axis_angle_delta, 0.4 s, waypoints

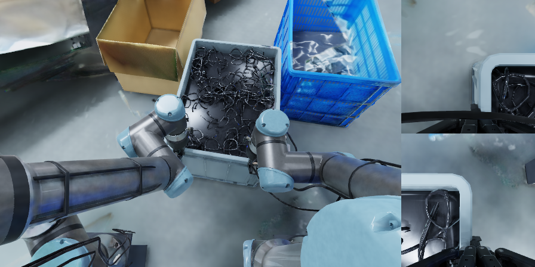R 319 -178 353, 0 1 -100, -98 17 1, 0. L 365 81 352, -1 0 -100, 99 -17 -1, 0. Camera 52 -19 1126, 45 3 -89, 1 -100 -3

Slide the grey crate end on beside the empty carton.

right position: 1.4 -0.4 0.1; rotation: -0.47 -0.87 0.16 0.3
left position: 1.3 -0.4 0.1; rotation: -0.42 -0.90 0.11 0.3
